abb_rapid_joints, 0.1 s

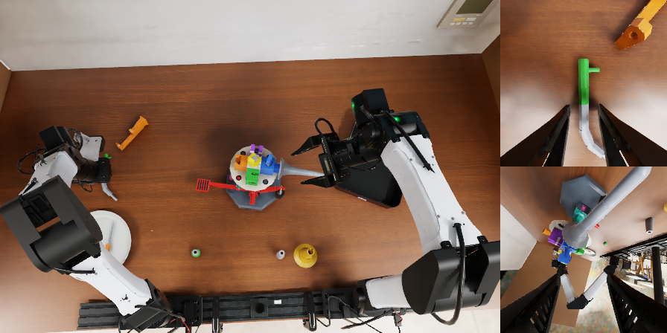R joints 5 92 80 -72 -48 74, 288 -98 228, 1 75 -66, -91 -26 -31, 64. L joints 30 118 75 -33 6 27, 377 442 15, 26 1 -96, 4 -100 0, 38. Camera 30 31 903, 37 -2 -93, -5 -100 0
T_ROB_R: MoveAbsJ [5.0,91.7,80.2,-72.1,-47.7,74.5], vmax, fine, tool0;
T_ROB_R: g_MoveTo 63.7;
T_ROB_L: MoveAbsJ [30.3,117.8,75.4,-33.2,6.4,26.6], vmax, fine, tool0;
T_ROB_L: g_MoveTo 38.5;

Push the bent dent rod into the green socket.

T_ROB_R: g_MoveTo 64.5;
T_ROB_L: MoveAbsJ [30.4,117.8,75.2,-33.0,6.5,27.2], vmax, fine, tool0;
T_ROB_L: g_MoveTo 0.0;
